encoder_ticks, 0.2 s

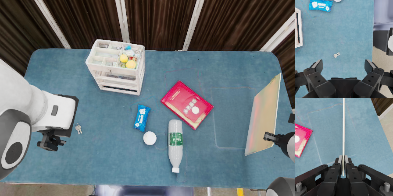R joints 7 -40 -37 -164 -42 146 -25, 371 -417 260, 34 -16 -93, -26 -96 7, 4. L joints 1 -41 -1 -152 -1 112 46, 335 249 331, 2 0 -100, -100 0 -2, 85. Camera 237 -5 864, 37 3 -93, 9 -100 0
2132,1592,1629,185,1566,3709,1761,4,2060,1579,2037,316,2038,3324,2566,85

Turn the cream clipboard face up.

2088,1645,1710,192,1465,3717,1838,0,2060,1579,2037,316,2038,3324,2566,85
